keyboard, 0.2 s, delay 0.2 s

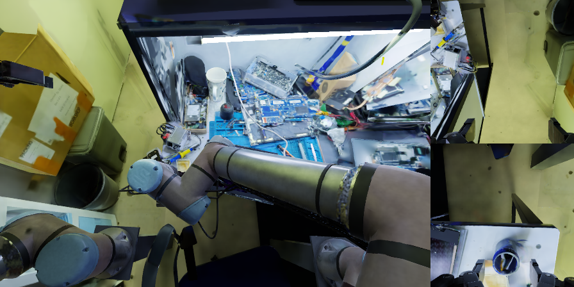R -166 700 191, 0 97 26, -100 1 -2, 58. L -421 315 304, 4 87 49, -100 1 7, 88. Camera 748, -2 90 43, 100 2 0

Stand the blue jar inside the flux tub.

R> f2 x1
